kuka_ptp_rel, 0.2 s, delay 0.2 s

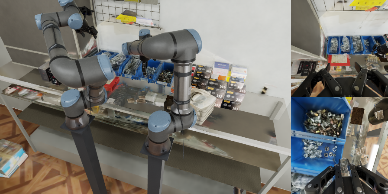R joints -48 -100 -104 -65 90 120, 488 -19 154, 0 -1 -100, -98 -20 0, 25. L joints -45 -54 -110 -85 69 41, 383 333 421, 49 -2 -87, 0 -100 2, 87. Camera -696 -447 978, 72 26 -65, 34 -94 0

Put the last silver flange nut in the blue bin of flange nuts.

R: PTP_REL {A1 -0.13, A2 -1.25, A3 -0.77, A4 2.00, A5 0.00, A6 -0.16}
R: GRIP(0.0)
